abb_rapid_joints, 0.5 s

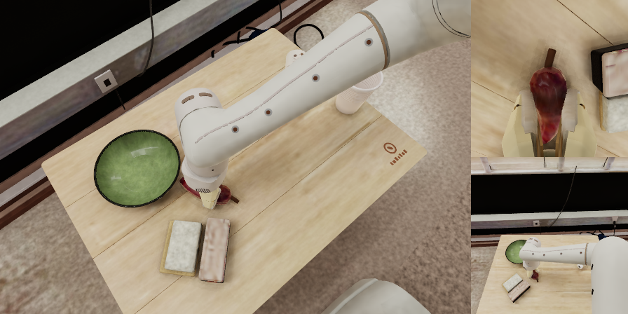R joints -3 56 65 86 -53 69 40, 531 83 26, -1 0 -100, -53 85 0, 47. Camera 297 199 699, 35 -29 -89, -65 -76 -1
MoveAbsJ [-2.8,56.4,65.2,85.6,-53.2,69.1,39.8], vmax, fine, tool0;
g_MoveTo 46.8;

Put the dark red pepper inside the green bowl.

MoveAbsJ [-5.4,51.1,67.9,86.9,-48.9,71.9,38.5], vmax, fine, tool0;
g_MoveTo 1.7;
